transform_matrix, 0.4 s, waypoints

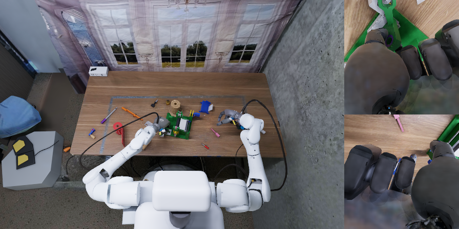R 474 -269 181, -21 39 -90, -85 37 37, 32, tips -66 -140 234, -63 -180 234, -26 -135 139, -12 -144 129, 5 -151 122. L 482 61 41, 3 0 -100, 98 -20 3, 10, tips -63 159 215, -64 177 216, -32 147 125, -13 153 117, 9 153 118. Camera -107 31 1335, 48 0 -88, 1 -100 1
right matrix: -0.475 -0.854 -0.213 0.474 -0.842 0.372 0.390 -0.269 -0.254 0.365 -0.896 0.181; gripper: 0.032; thumb: -0.066 -0.140 0.234; index: -0.063 -0.180 0.234; middle: -0.026 -0.135 0.139; ring: -0.012 -0.144 0.129; little: 0.005 -0.151 0.122
left matrix: 0.200 0.979 0.030 0.482 0.980 -0.200 -0.003 0.061 0.003 0.030 -1.000 0.041; gripper: 0.010; thumb: -0.063 0.159 0.215; index: -0.064 0.177 0.216; middle: -0.032 0.147 0.125; ring: -0.013 0.153 0.117; little: 0.009 0.153 0.118

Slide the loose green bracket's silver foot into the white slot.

right matrix: -0.475 -0.854 -0.213 0.474 -0.843 0.372 0.389 -0.269 -0.253 0.364 -0.896 0.181; gripper: 0.031; index: -0.063 -0.181 0.234
left matrix: 0.203 0.979 0.029 0.478 0.979 -0.203 -0.007 0.050 -0.001 0.030 -1.000 0.041; gripper: 0.000; index: -0.064 0.176 0.216
